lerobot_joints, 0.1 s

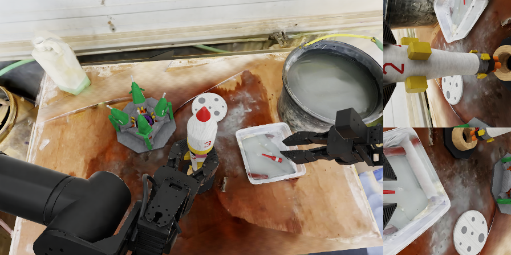R joints -56 -98 77 -121 -53 15 38, 387 -289 110, 27 59 -76, 91 -41 1, 28. L joints -90 38 -98 -146 -68 -4 -83, 358 -39 231, 74 -42 -53, 50 87 1, 46. Camera 155 -5 761, 44 -3 -90, -7 -100 0
{"right_j1.pos": -56.0, "right_j2.pos": -98.2, "right_j3.pos": 76.8, "right_j4.pos": -121.2, "right_j5.pos": -53.5, "right_j6.pos": 15.4, "right_j7.pos": 37.7, "right_grip.pos": 26, "left_j1.pos": -89.6, "left_j2.pos": 37.7, "left_j3.pos": -97.8, "left_j4.pos": -146.5, "left_j5.pos": -67.8, "left_j6.pos": -4.1, "left_j7.pos": -82.9, "left_grip.pos": 42}

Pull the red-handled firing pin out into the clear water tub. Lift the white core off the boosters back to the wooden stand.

{"right_j1.pos": -56.0, "right_j2.pos": -98.2, "right_j3.pos": 76.8, "right_j4.pos": -121.2, "right_j5.pos": -53.5, "right_j6.pos": 15.4, "right_j7.pos": 37.7, "right_grip.pos": 26, "left_j1.pos": -88.9, "left_j2.pos": 37.3, "left_j3.pos": -98.4, "left_j4.pos": -146.9, "left_j5.pos": -68.5, "left_j6.pos": -3.8, "left_j7.pos": -83.5, "left_grip.pos": 0}
